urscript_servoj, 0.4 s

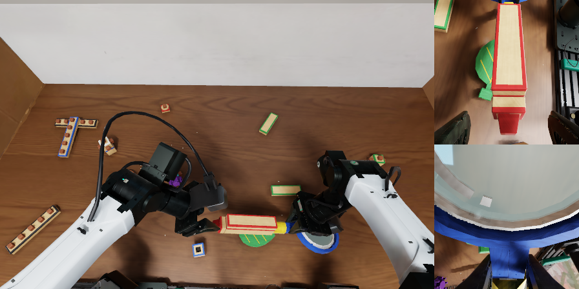R joints 1 84 54 -75 -27 85, 178 -173 106, -23 45 -86, -97 -8 22, 23. L joints -29 73 56 -53 43 44, 179 26 182, -10 -71 -70, -97 -8 23, 56. Camera 54 4 754, 49 3 -87, 3 -100 -2
servoj([0.0216, 1.4743, 0.9444, -1.3036, -0.4734, 1.4818]) # right
rq_move(189) # right
servoj([-0.5073, 1.2789, 0.9801, -0.9337, 0.7530, 0.7730]) # left
rq_move(96) # left

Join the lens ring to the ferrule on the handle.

servoj([-0.0438, 1.4778, 0.9911, -1.3499, -0.4446, 1.3984]) # right
rq_move(255) # right
servoj([-0.4372, 1.2761, 0.9748, -0.9704, 0.7476, 0.8154]) # left
rq_move(93) # left
